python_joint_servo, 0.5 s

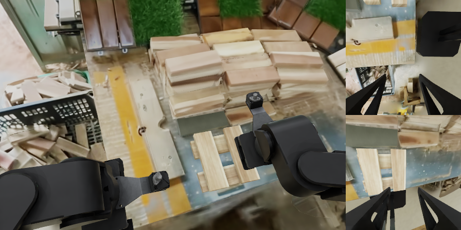R joints -68 17 96 -83 -69 -71 78, 493 -105 109, 15 -24 -96, 0 -97 24, 61. L joints 59 -41 -71 77 58 -55 -66, 452 207 115, 0 -20 -98, -100 -2 0, 72. Camera 392 173 583, 41 -21 -89, -23 -97 12
right.servo_j([-1.190, 0.291, 1.669, -1.443, -1.202, -1.232, 1.367])
right.gripper.move(0.061)
left.servo_j([1.035, -0.715, -1.240, 1.341, 1.013, -0.965, -1.151])
left.gripper.move(0.072)

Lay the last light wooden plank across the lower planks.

finish()
